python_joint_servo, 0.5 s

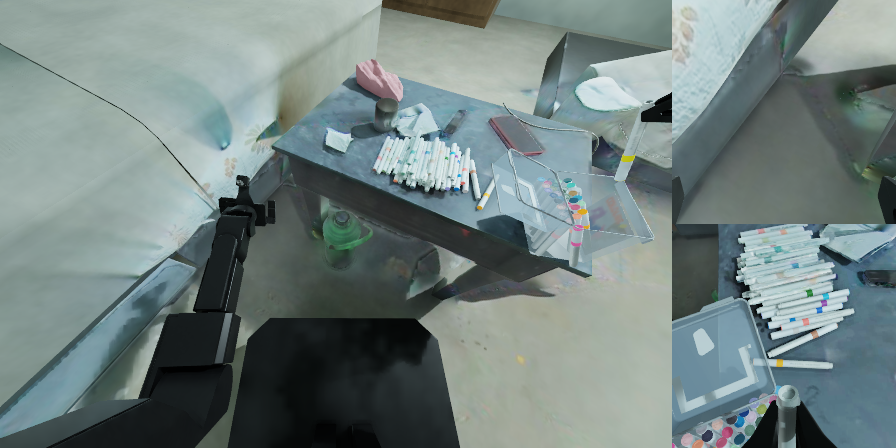R joints -106 86 103 -89 -95 53 51, 494 -407 241, 40 58 -71, 82 -57 0, 8. L joints 5 -8 1 85 0 0 -34, 598 273 -120, 82 10 -56, 3 -99 -14, 99. Torso joints 200. Base. Camera 218 24 412, 50 0 -87, 0 -100 0
right.servo_j([-1.853, 1.510, 1.797, -1.548, -1.664, 0.923, 0.885])
right.gripper.move(0.008)
left.servo_j([0.081, -0.134, 0.016, 1.481, -0.005, -0.001, -0.597])
left.gripper.move(0.099)
torso.move(0.200)
base.move(0.000, 0.000, 0.000)

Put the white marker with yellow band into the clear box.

right.servo_j([-1.789, 1.539, 1.834, -1.549, -1.467, 0.964, 0.649])
right.gripper.move(0.000)
